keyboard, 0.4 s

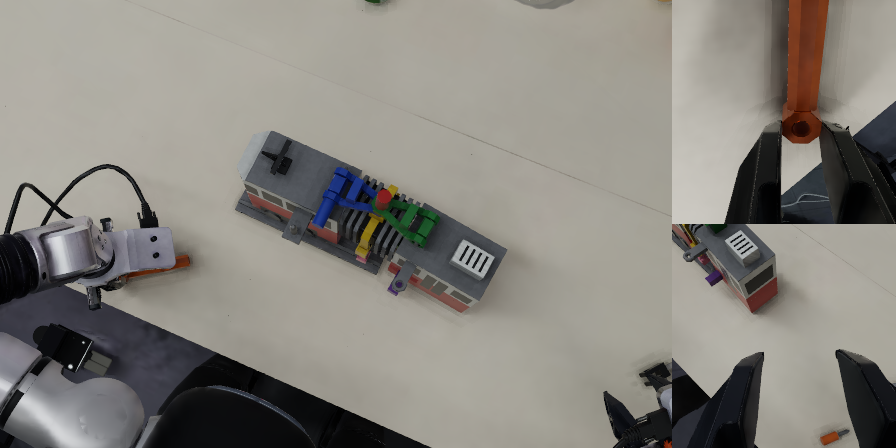R 270 686 18, -23 69 68, 94 0 33, 41. L -281 926 173, -2 100 0, 21 0 -98, 20. Camera 946, 0 97 25, 100 0 0

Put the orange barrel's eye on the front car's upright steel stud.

L> d10 r39 w3 k1 e6 l2 x20
